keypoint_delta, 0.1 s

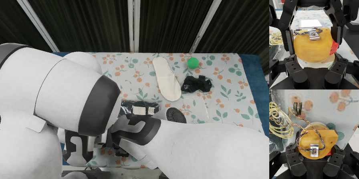R 15 807 117, -34 94 -5, 15 0 -99, 65. L 20 846 114, 92 38 -6, -7 0 -100, 71. Camera 864, 1 92 40, 100 -2 0

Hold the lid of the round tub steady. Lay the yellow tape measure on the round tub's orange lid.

R500501500505500466495500534 L500500500502500540497500460
